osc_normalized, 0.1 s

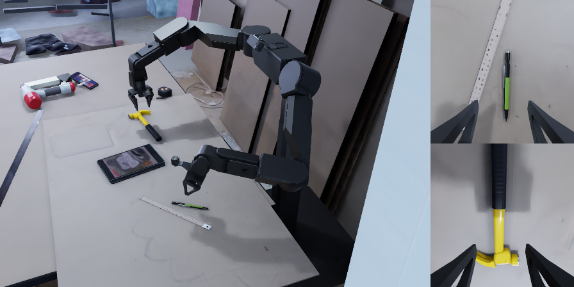R 496 -390 116, -3 12 -99, 98 19 0, 59. L 464 261 110, 31 -20 -93, -55 -83 -1, 59. Camera 832 1541 1220, -28 -77 -56, -94 34 0

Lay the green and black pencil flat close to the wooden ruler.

[0.000, 0.000, 0.000, 0.000, 0.000, 0.000, -0.21, 0.003, 0.000, 0.003, 0.000, 0.000, 0.000, -0.21]
